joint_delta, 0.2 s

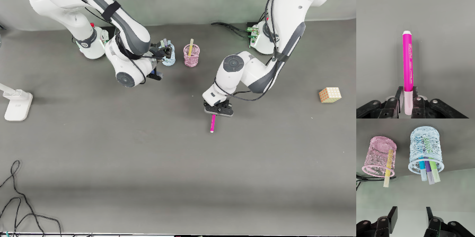R joints 16 17 30 -125 49 102 40, 156 -65 211, -83 32 -45, -34 -94 -3, 46. L joints -20 22 -15 -130 19 157 -41, 449 182 57, 12 -4 -99, -18 -98 2, 16. Camera 799 32 942, -34 -4 -94, 0 100 -4

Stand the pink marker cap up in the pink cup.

R498481500488500488513500 L564404392506309326587484
